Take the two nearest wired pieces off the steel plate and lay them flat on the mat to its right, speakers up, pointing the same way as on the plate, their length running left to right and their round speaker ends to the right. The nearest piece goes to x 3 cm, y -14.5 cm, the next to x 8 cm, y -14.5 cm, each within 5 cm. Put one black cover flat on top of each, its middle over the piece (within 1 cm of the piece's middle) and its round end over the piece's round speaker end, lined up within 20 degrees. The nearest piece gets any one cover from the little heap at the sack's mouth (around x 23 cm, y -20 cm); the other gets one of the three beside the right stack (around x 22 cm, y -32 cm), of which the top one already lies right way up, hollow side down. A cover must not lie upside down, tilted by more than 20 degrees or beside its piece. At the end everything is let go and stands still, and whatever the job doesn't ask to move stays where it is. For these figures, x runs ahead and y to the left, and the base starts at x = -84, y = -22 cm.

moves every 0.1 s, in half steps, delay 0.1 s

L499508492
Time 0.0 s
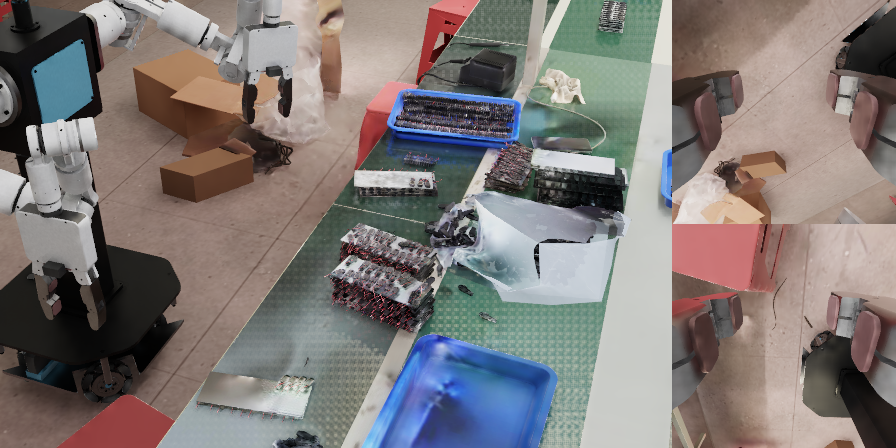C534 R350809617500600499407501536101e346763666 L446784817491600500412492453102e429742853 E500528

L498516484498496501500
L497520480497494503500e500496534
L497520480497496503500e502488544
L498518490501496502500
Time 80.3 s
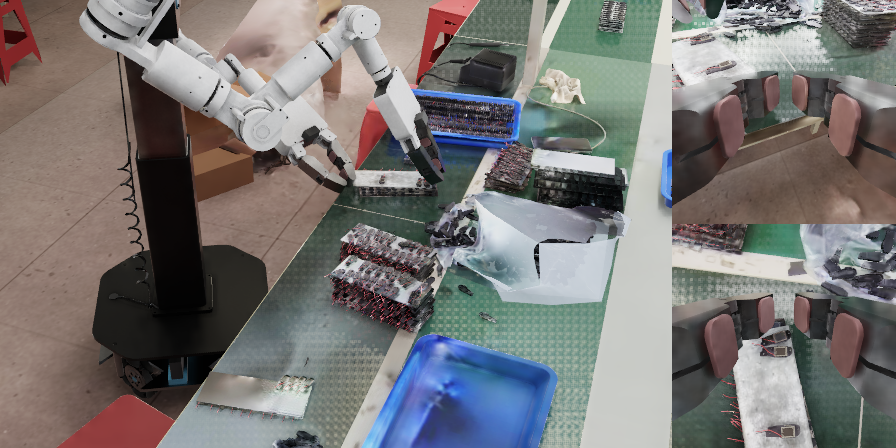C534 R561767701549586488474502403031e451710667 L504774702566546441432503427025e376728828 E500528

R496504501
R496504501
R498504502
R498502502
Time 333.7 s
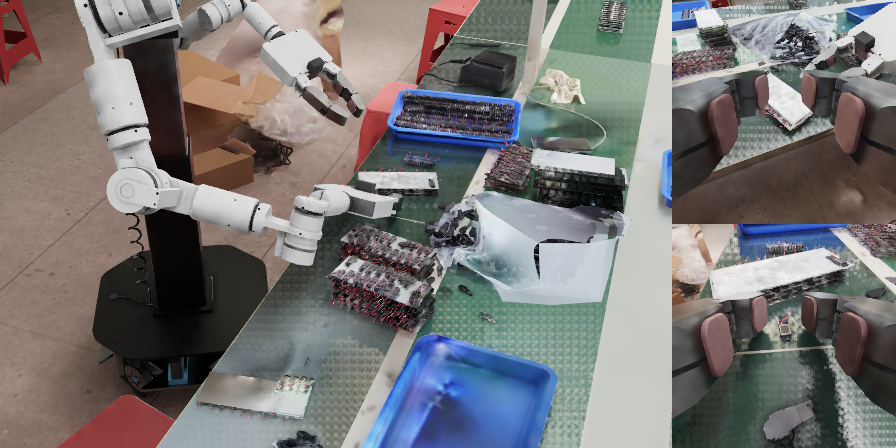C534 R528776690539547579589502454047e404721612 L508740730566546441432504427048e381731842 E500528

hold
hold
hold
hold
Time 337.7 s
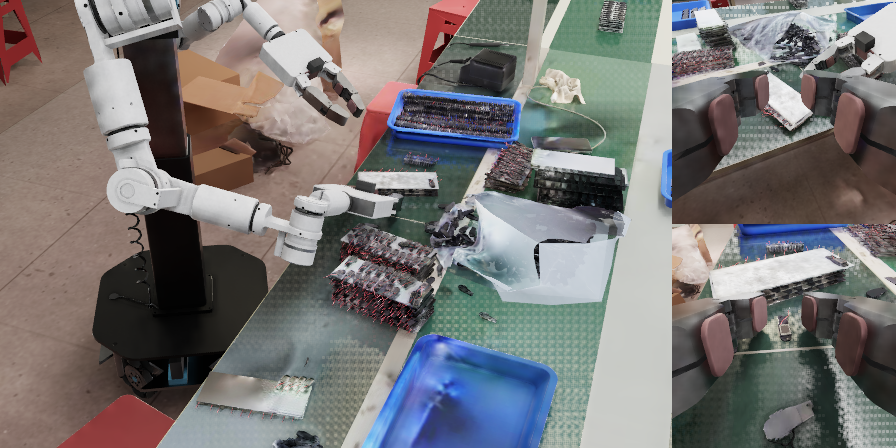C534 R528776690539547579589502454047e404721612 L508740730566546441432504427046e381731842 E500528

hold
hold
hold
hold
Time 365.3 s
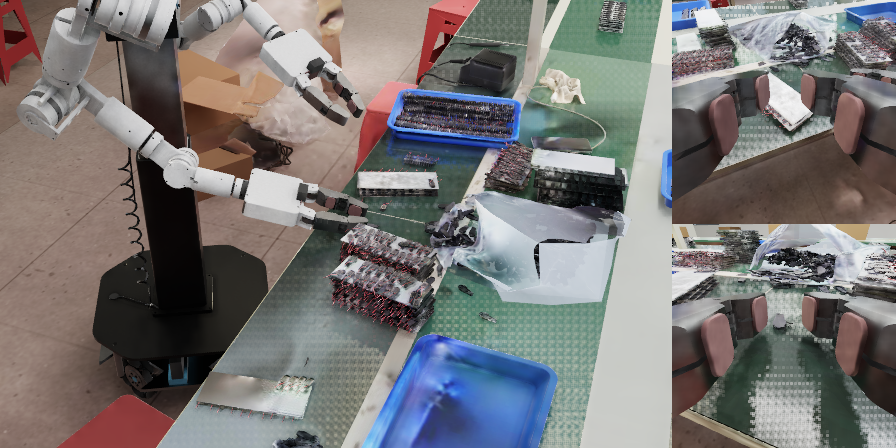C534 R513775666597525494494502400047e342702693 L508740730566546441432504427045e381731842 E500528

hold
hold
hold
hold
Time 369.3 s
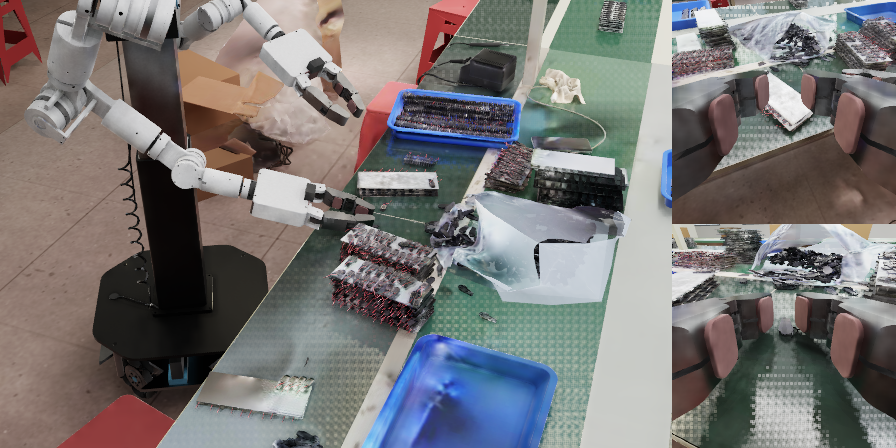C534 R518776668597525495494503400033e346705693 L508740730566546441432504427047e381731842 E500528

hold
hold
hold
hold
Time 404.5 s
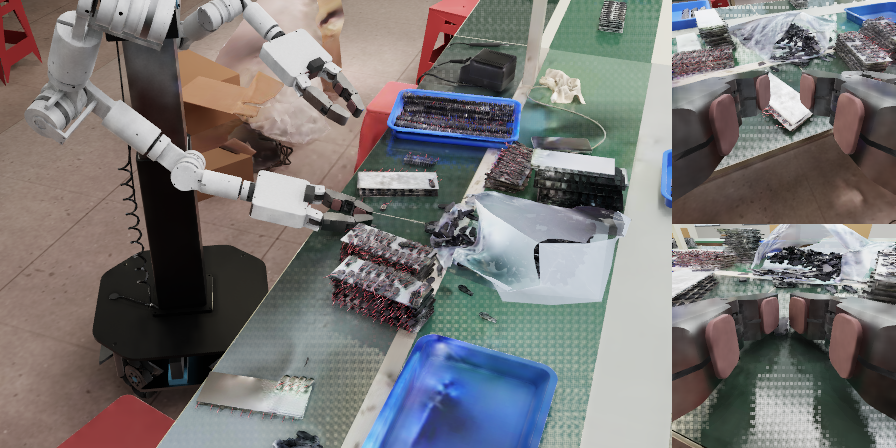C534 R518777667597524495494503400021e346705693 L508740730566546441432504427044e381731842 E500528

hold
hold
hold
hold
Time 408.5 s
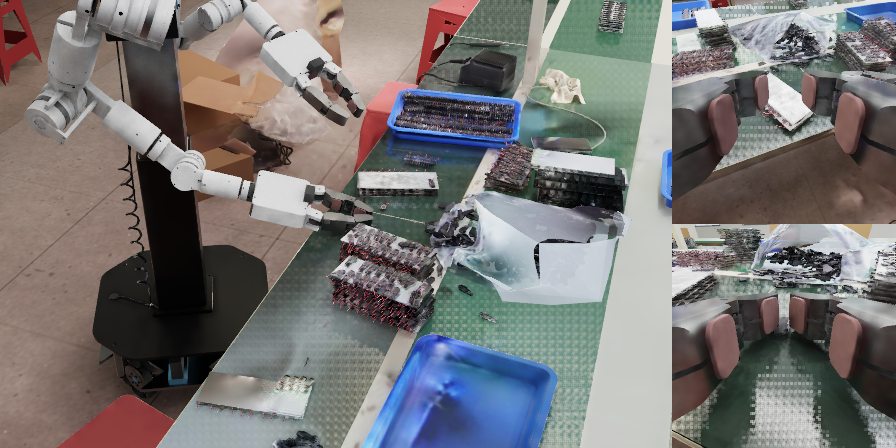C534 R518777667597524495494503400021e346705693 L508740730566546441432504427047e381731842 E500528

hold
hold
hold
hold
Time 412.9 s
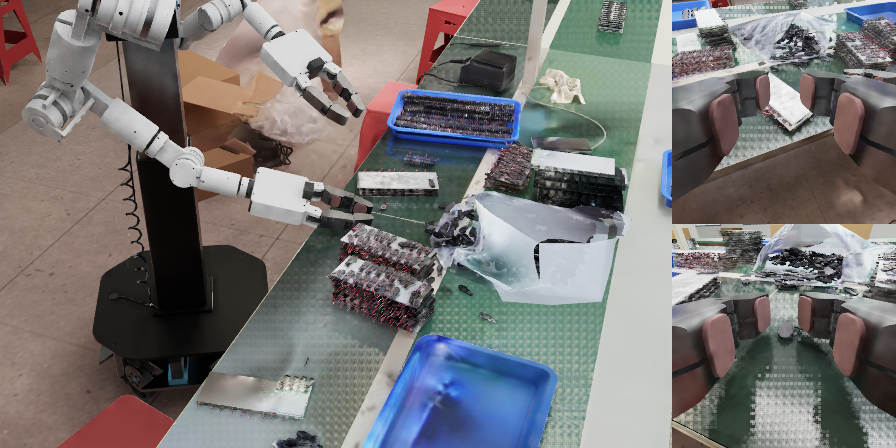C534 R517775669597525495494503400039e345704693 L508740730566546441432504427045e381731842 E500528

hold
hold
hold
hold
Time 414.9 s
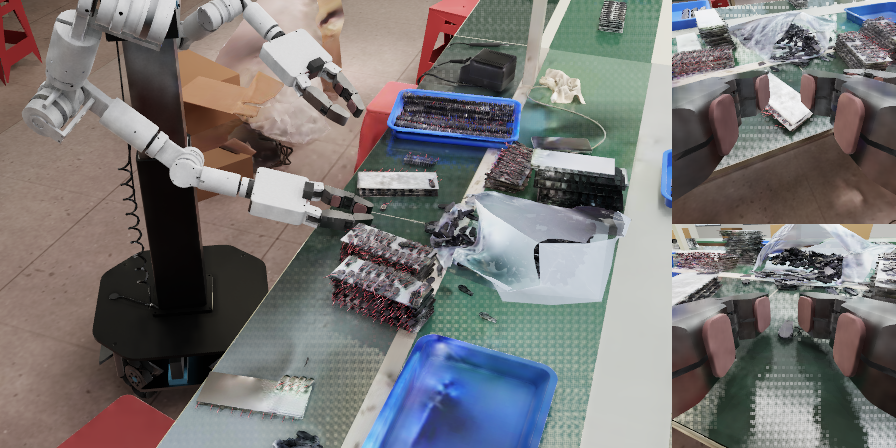C534 R517775669597525495494503400039e345704693 L508740730566546441432504427047e381731842 E500528

hold
hold
hold
hold
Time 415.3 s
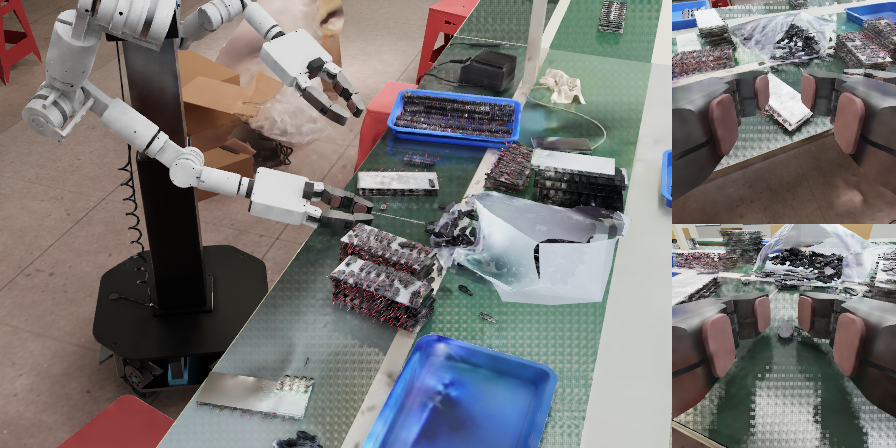C534 R517775669597525495494503400039e345704693 L508740730566546441432504427047e381731842 E500528

hold
hold
hold
hold
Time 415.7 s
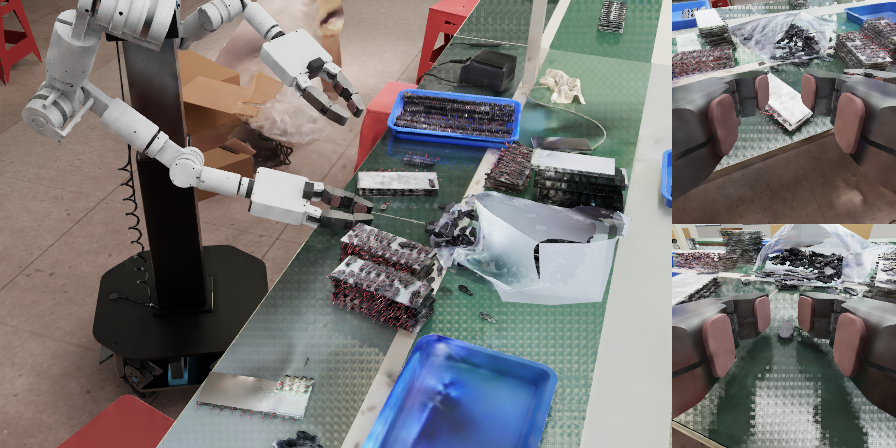C534 R517775669597525495494503400039e345704693 L508740730566546441432504427047e381731842 E500528

hold
hold
hold
hold
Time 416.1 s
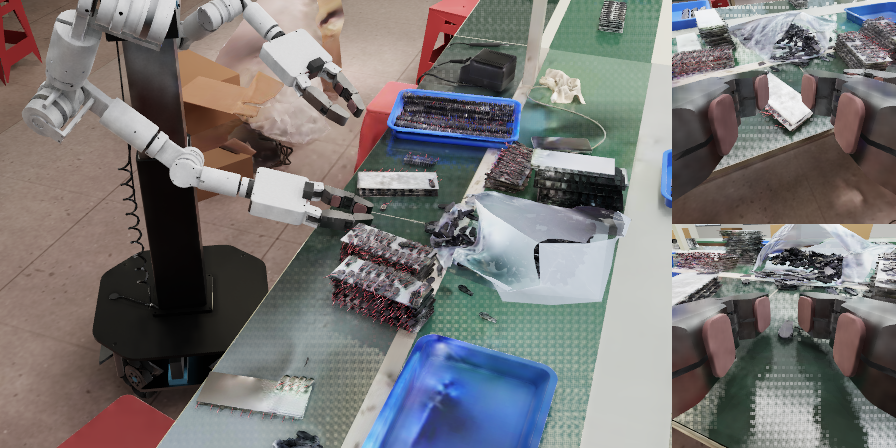C534 R517775669597525495494503400039e345704693 L508740730566546441432504427048e381731842 E500528

hold
hold
hold
hold
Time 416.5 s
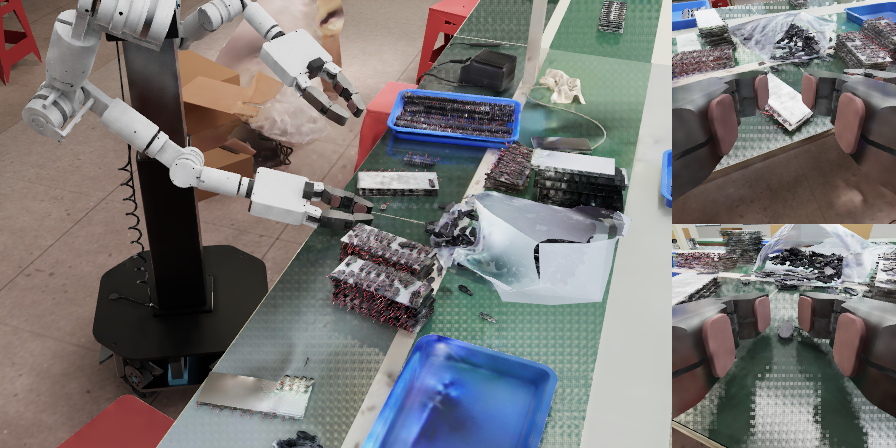C534 R517775669597525495494503400039e345704693 L508740730566546441432504427048e381731842 E500528

hold
hold
hold
hold
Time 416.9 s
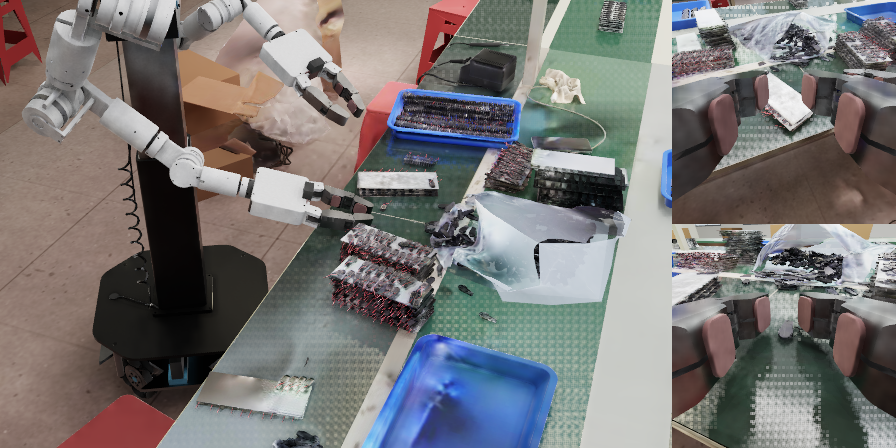C534 R517775669597525495494503400039e345704693 L508740730566546441432504427048e381731842 E500528

hold
hold
hold
hold
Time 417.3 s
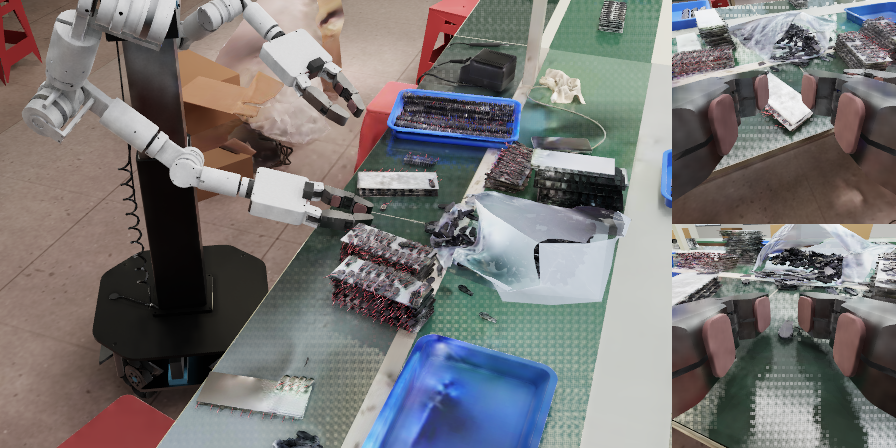C534 R517775669597525495494503400039e345704693 L508740730566546441432504427047e381731842 E500528

hold
hold
hold
hold
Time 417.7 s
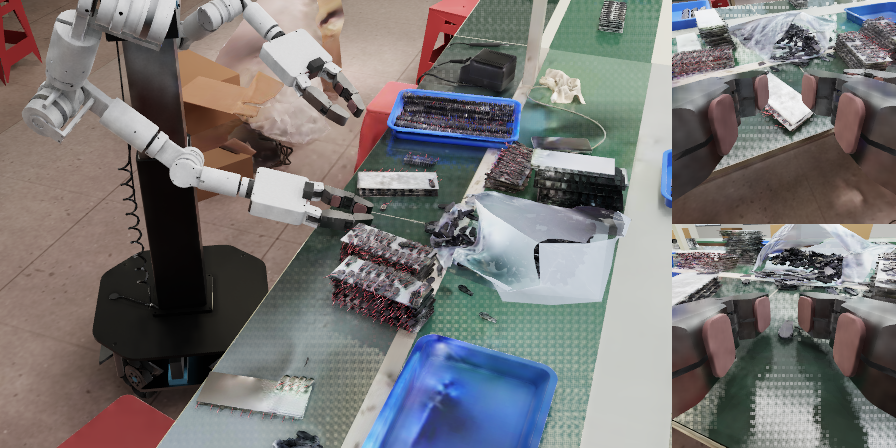C534 R517775669597525495494503400039e345704693 L508740730566546441432504427047e381731842 E500528

hold
hold
hold
hold
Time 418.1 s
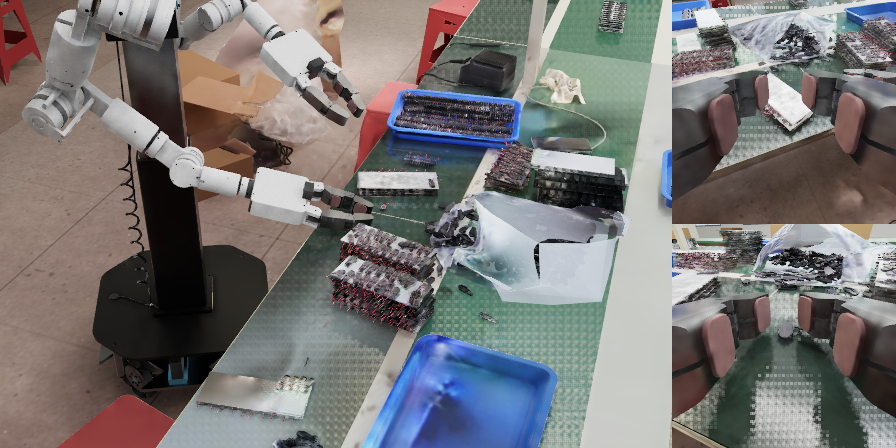C534 R517775669597525495494503400039e345704693 L508740730566546441432504427047e381731842 E500528

hold
hold
hold
hold
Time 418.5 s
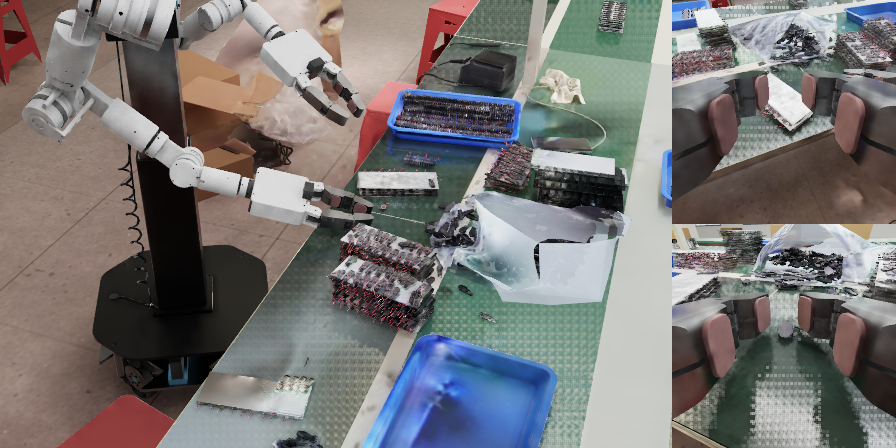C534 R517775669597525495494503400039e345704693 L508740730566546441432504427046e381731842 E500528

hold
hold
hold
hold
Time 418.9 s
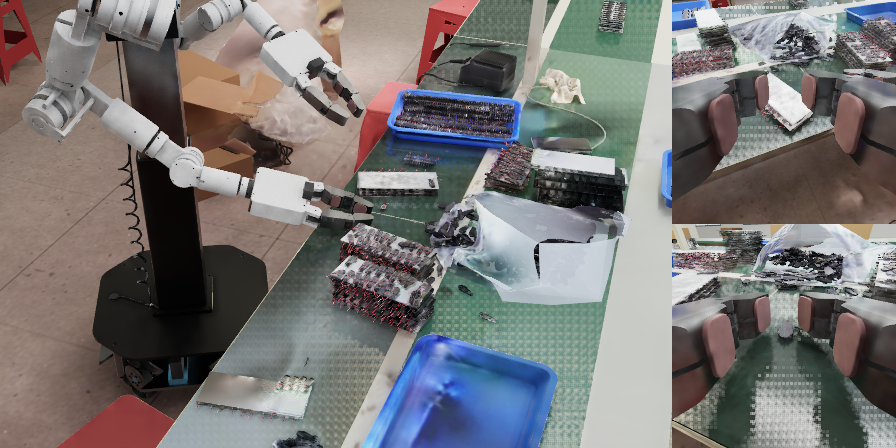C534 R517775669597525495494503400039e345704693 L508740730566546441432504427046e381731842 E500528

hold
hold
hold
hold
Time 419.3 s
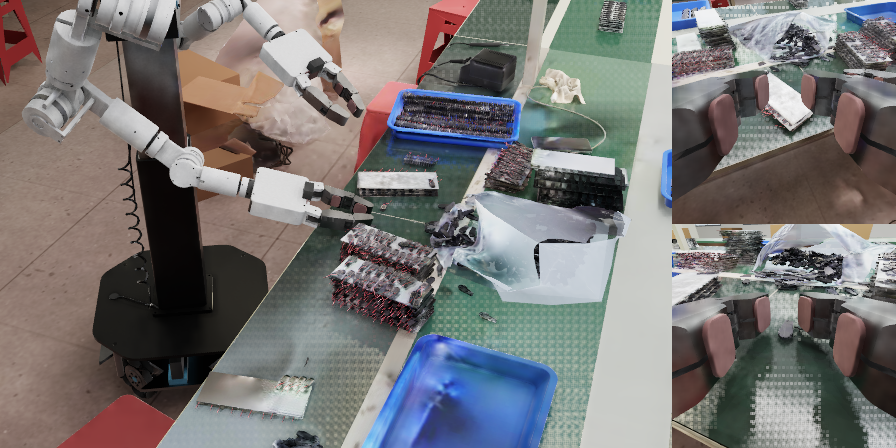C534 R517775669597525495494503400039e345704693 L508740730566546441432504427046e381731842 E500528

hold
hold
hold
hold
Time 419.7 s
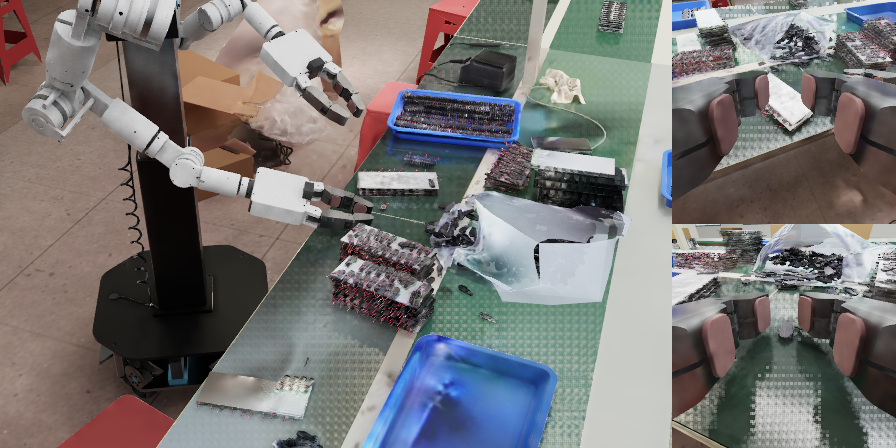C534 R517775669597525495494503400039e345704693 L508740730566546441432504427046e381731842 E500528

hold
hold
hold
R500500500500500500500
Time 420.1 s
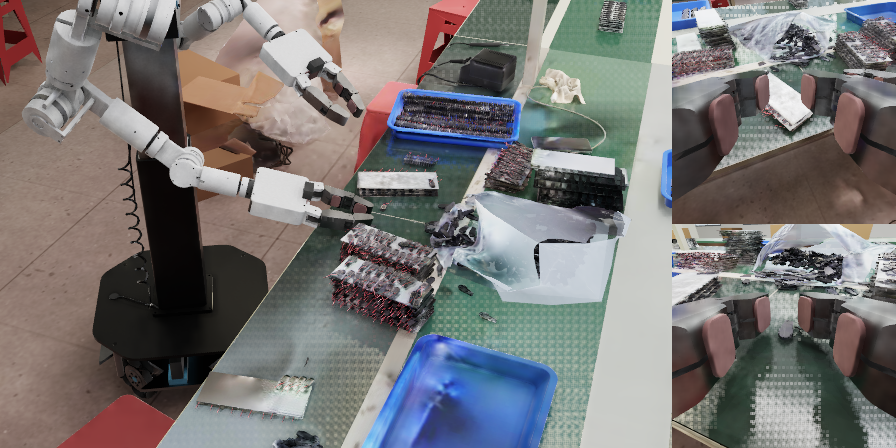C534 R517775669597525495494503400039e345704693 L508740730566546441432504427045e381731842 E500528

hold
R496500499500500500491
R490502499500500500491
R488502498
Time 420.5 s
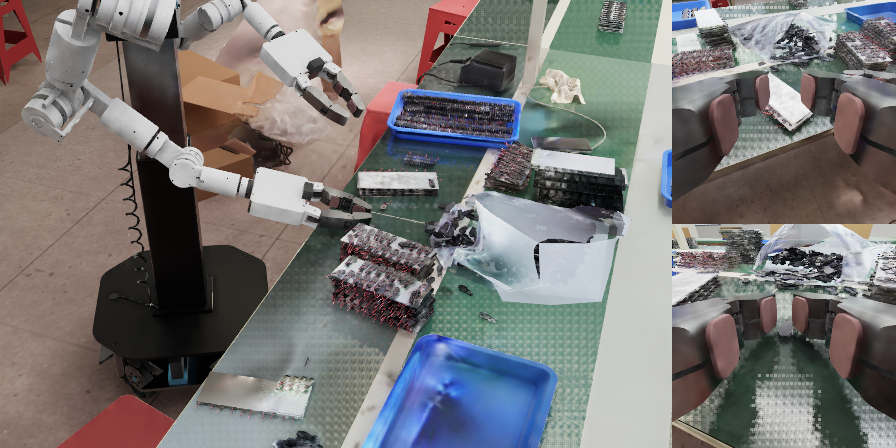C534 R516776668597525495494503400026e344704693 L508740730566546441432504427046e381731842 E500528

R490502499
R490502499
R492502499
R492502499
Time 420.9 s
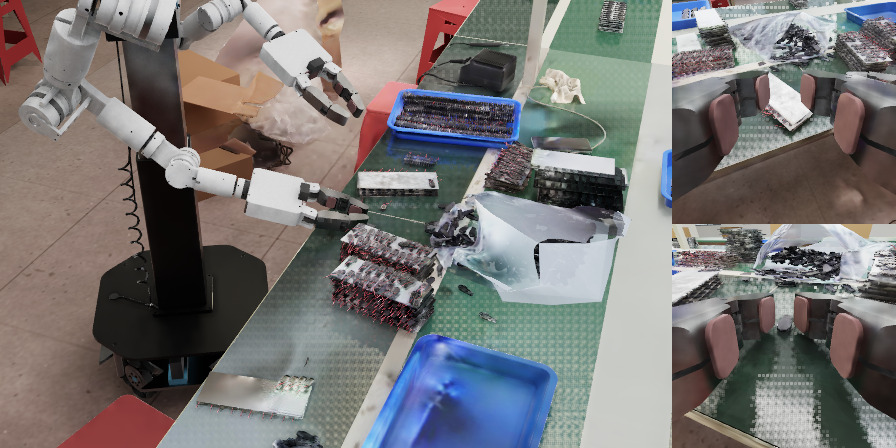C534 R514776668597525495494503400030e343703693 L508740730566546441432504427045e381731842 E500528

R494502497
R494502497
R496500499
R494500499
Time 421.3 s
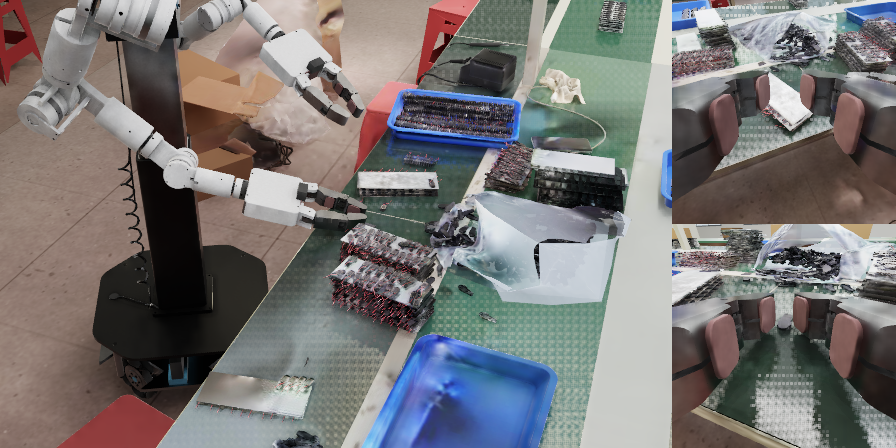C534 R513776668597525496495503400029e343703693 L508740730566546441432504427045e381731842 E500528

R496500499
R500504500
R502504500
R502504500
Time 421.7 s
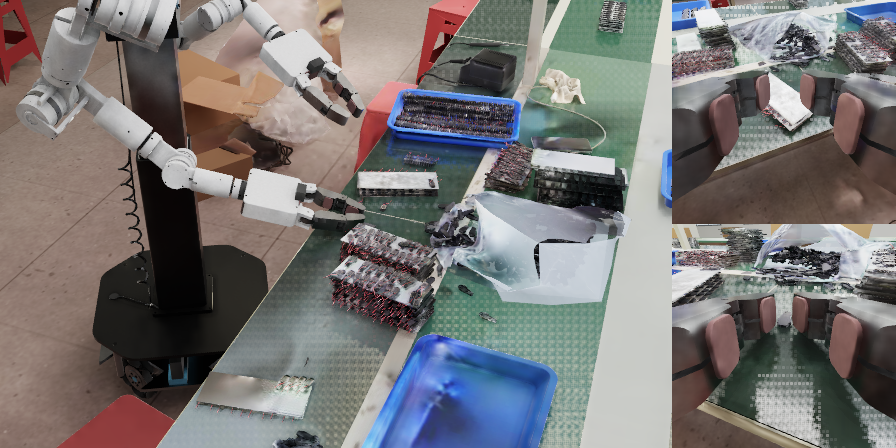C534 R512776668597525496495504400029e342702693 L508740730566546441432504427045e381731842 E500528

R502504500
hold
R500504500
R500504500
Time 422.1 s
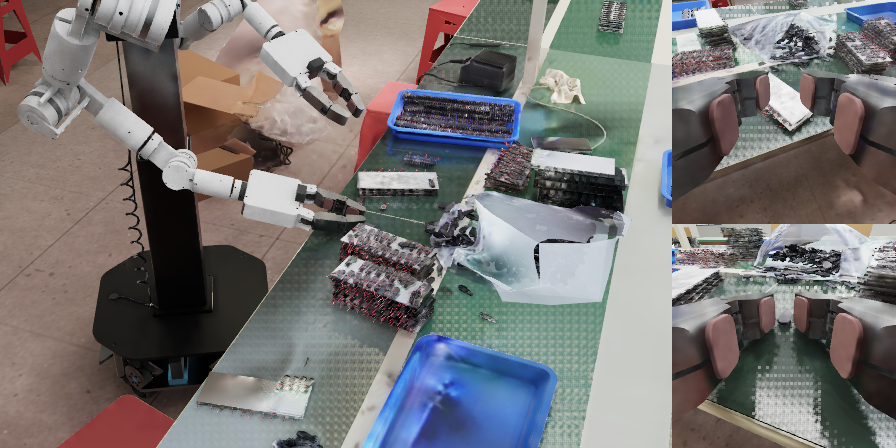C534 R513777668597525496495504400030e343703693 L508740730566546441432504427045e381731842 E500528

R500504500
hold
hold
hold
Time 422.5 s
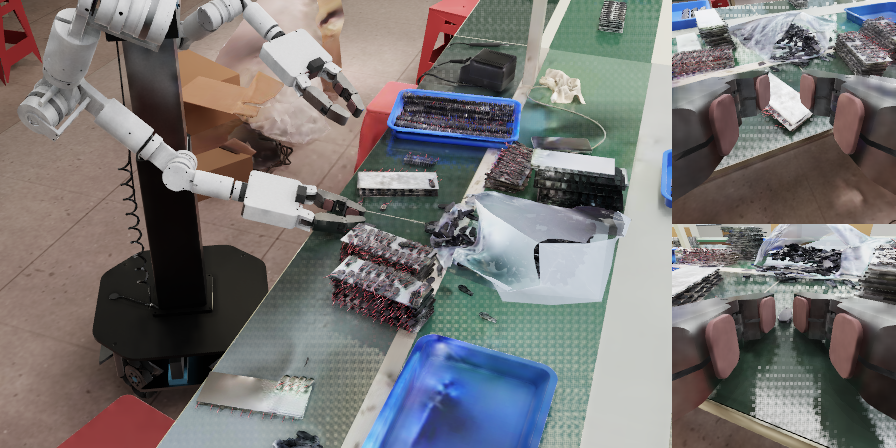C534 R513778669597525496495504400029e343703693 L508740730566546441432504427046e381731842 E500528

hold
hold
hold
hold
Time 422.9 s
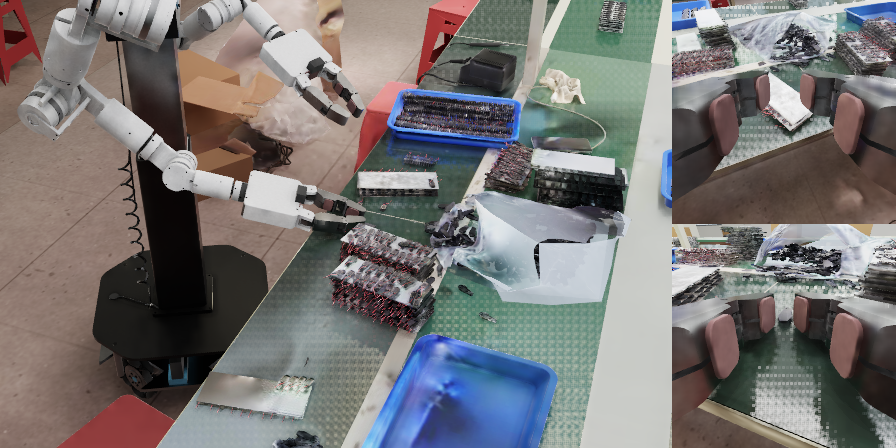C534 R513778669597525496495504400030e343703693 L508740730566546441432504427045e381731842 E500528

hold
hold
hold
hold
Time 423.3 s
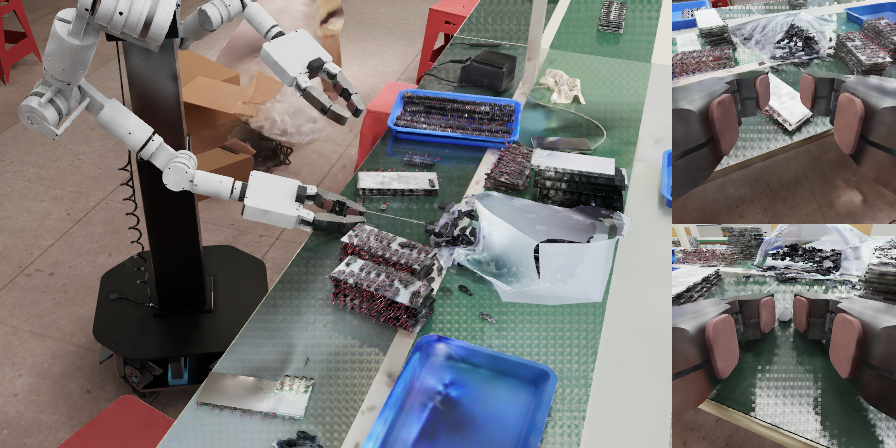C534 R513778669597525496495504400029e343703693 L508740730566546441432504427046e381731842 E500528

hold
hold
hold
hold
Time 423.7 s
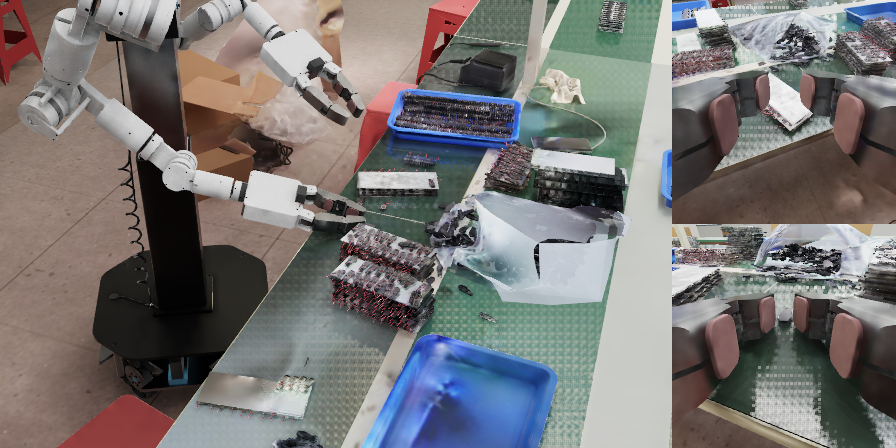C534 R513778668597525496495504400029e343703693 L508740730566546441432504427046e381731842 E500528

hold
hold
hold
hold
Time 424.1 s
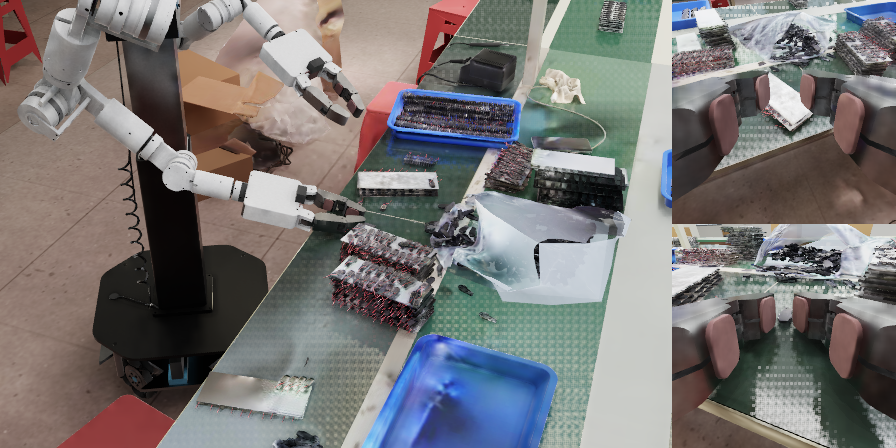C534 R513778668597525496495504400029e343703693 L508740730566546441432504427046e381731842 E500528

hold
hold
hold
hold
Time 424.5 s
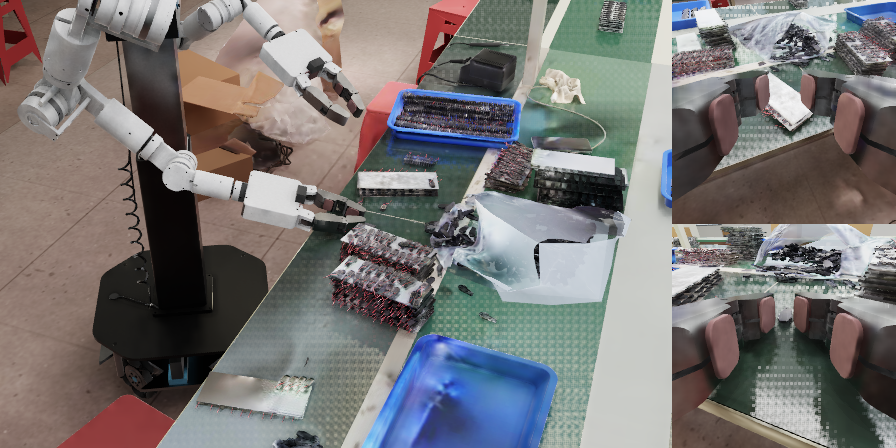C534 R513778668597525496495504400029e343703693 L508740730566546441432504427047e381731842 E500528

hold
hold
hold
hold
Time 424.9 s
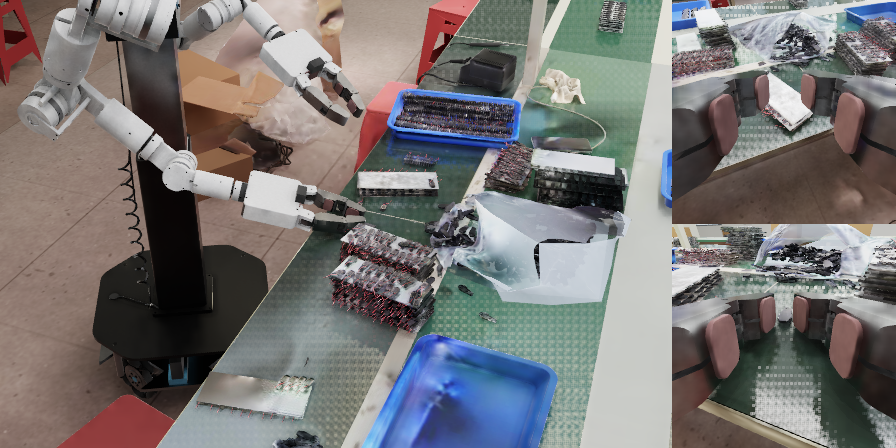C534 R513778668597525496495504400029e343703693 L508740730566546441432504427047e381731842 E500528

hold
hold
hold
hold
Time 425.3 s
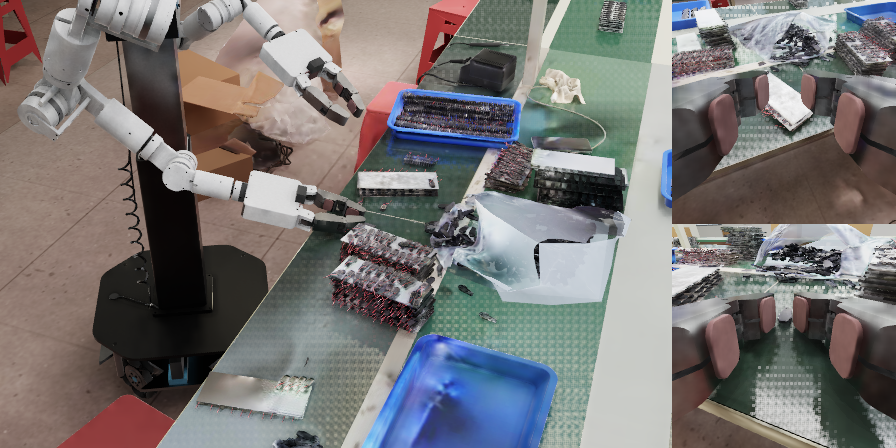C534 R513778668597525496495504400029e343703693 L508740730566546441432504427047e381731842 E500528

hold
hold
hold
hold
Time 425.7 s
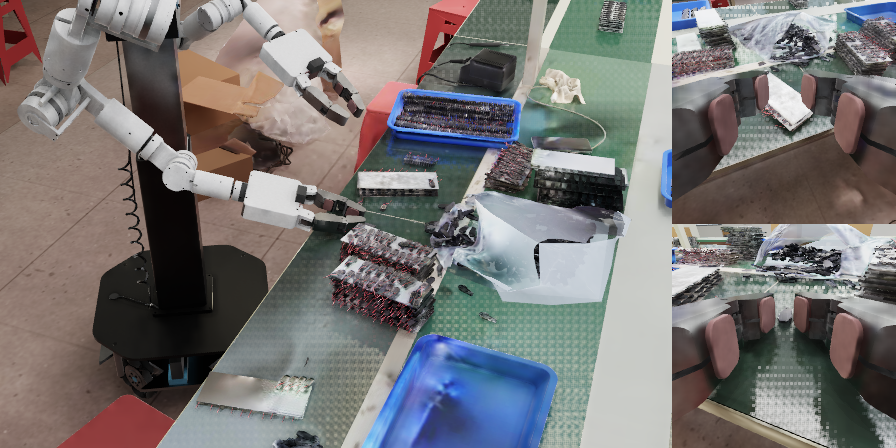C534 R513778668597525496495504400029e343703693 L508740730566546441432504427048e381731842 E500528

hold
hold
hold
hold
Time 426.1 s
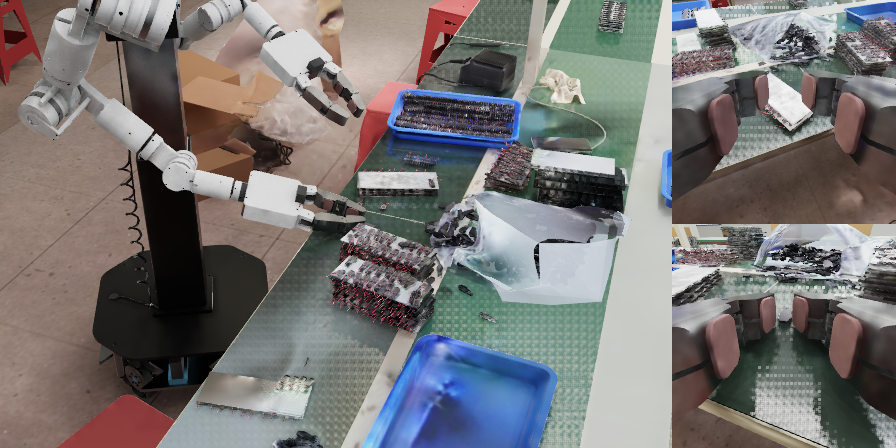C534 R513778668597525496495504400029e343703693 L508740730566546441432504427048e381731842 E500528

hold
hold
hold
hold
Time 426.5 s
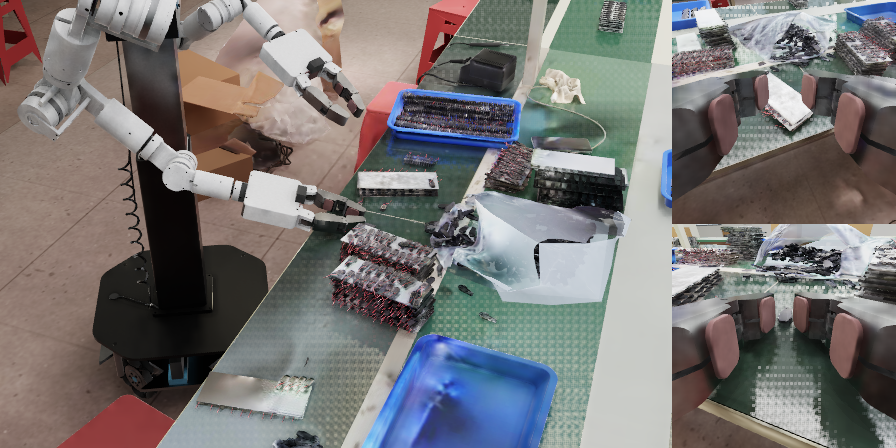C534 R513778668597525496495504400030e343703693 L508740730566546441432504427048e381731842 E500528

hold
hold
hold
hold
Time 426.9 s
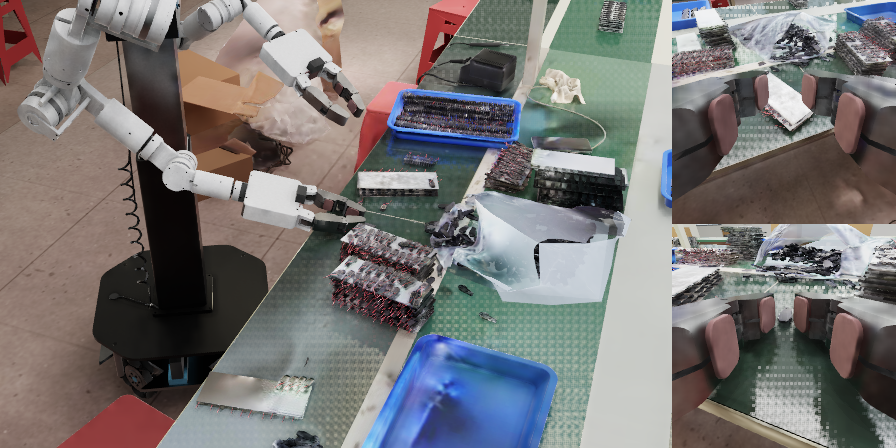C534 R513778668597525496495504400029e343703693 L508740730566546441432504427048e381731842 E500528

hold
hold
hold
hold
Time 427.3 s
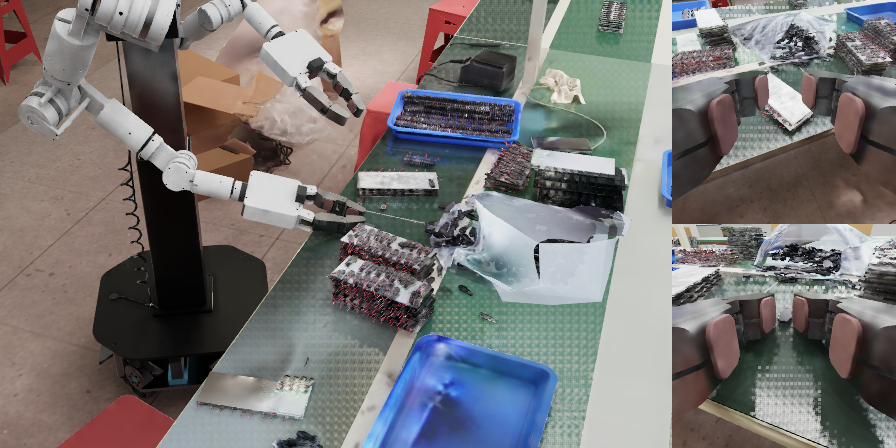C534 R513778668597525496495504400029e343703693 L508740730566546441432504427047e381731842 E500528

hold
hold
hold
hold
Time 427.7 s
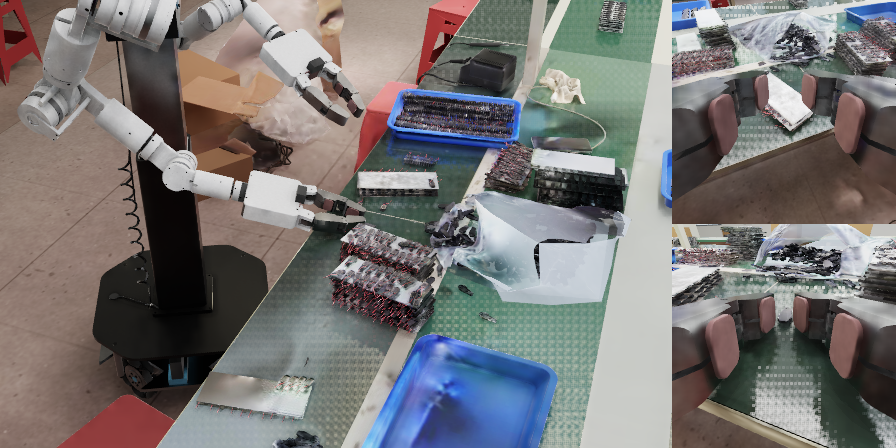C534 R513778668597525496495504400030e343703693 L508740730566546441432504427047e381731842 E500528

hold
hold
hold
hold
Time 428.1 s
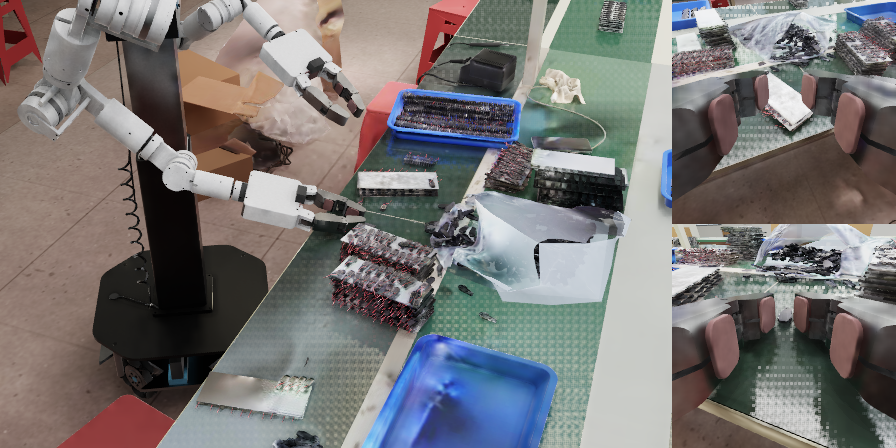C534 R513778668597525496495504400029e343703693 L508740730566546441432504427047e381731842 E500528

hold
hold
hold
hold
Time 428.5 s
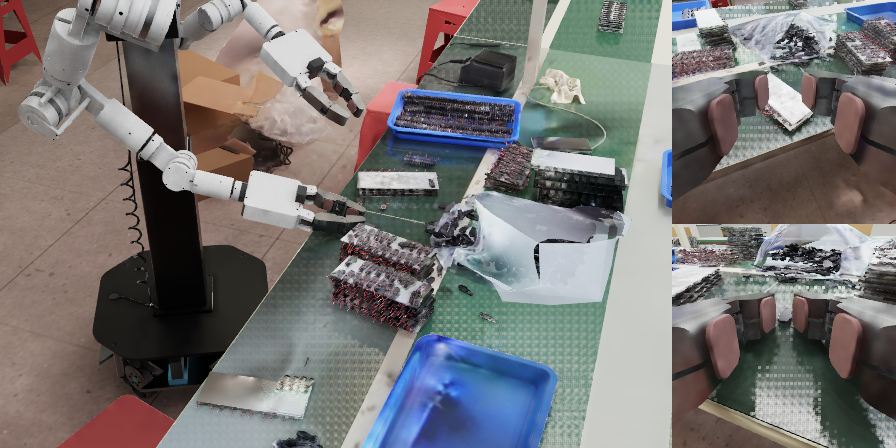C534 R513778668597525496495504400029e343703693 L508740730566546441432504427046e381731842 E500528

hold
hold
hold
hold
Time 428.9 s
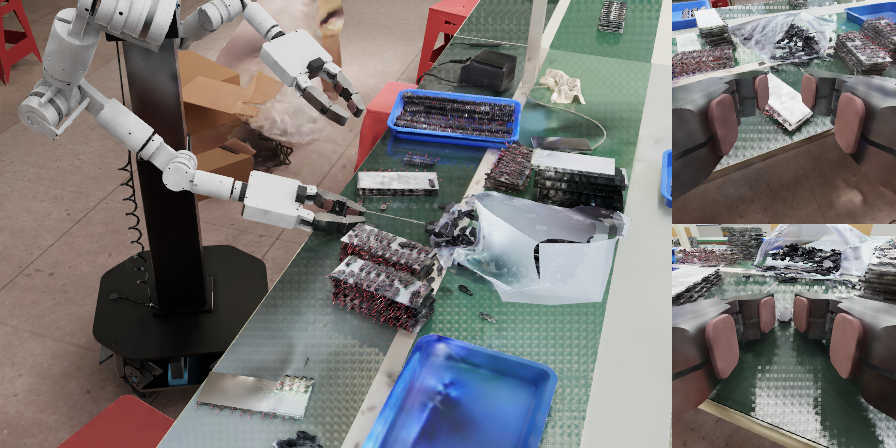C534 R513778668597525496495504400030e343703693 L508740730566546441432504427046e381731842 E500528

hold
hold
hold
hold
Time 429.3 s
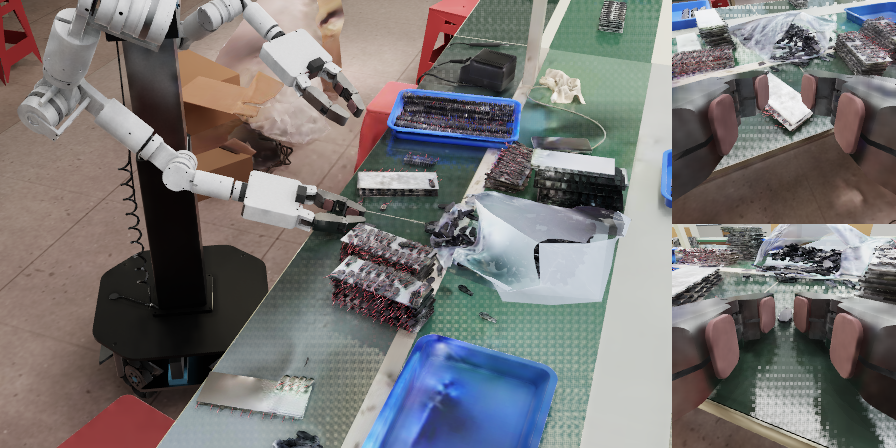C534 R513778668597525496495504400029e343703693 L508740730566546441432504427046e381731842 E500528

hold
hold
hold
hold
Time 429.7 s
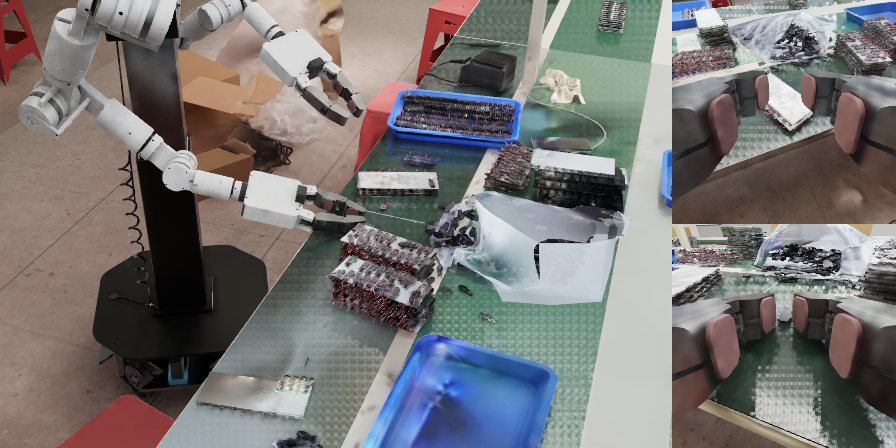C534 R513778668597525496495504400029e343703693 L508740730566546441432504427046e381731842 E500528

hold
hold
hold
hold
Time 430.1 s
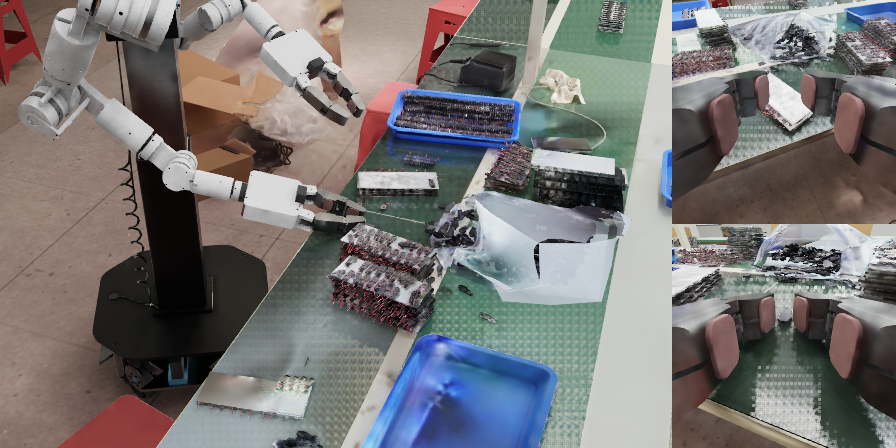C534 R513778668597525496495504400030e343703693 L508740730566546441432504427046e381731842 E500528

hold
hold
hold
hold
